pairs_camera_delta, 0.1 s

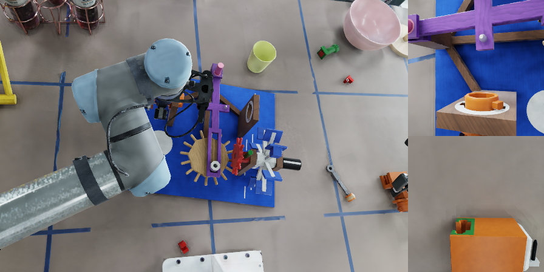R 601 171 958, -16 62 77, 97 -2 23, 58. L -105 -101 806, -17 5 98, -14 99 -7, 39. Camera 850, 20 -33 -92

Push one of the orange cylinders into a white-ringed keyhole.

R: grip=+1 | L: position x=+0 y=-2 z=-1 rotation rx=-10.2 ry=-1.4 rz=-1.8 grip=-39
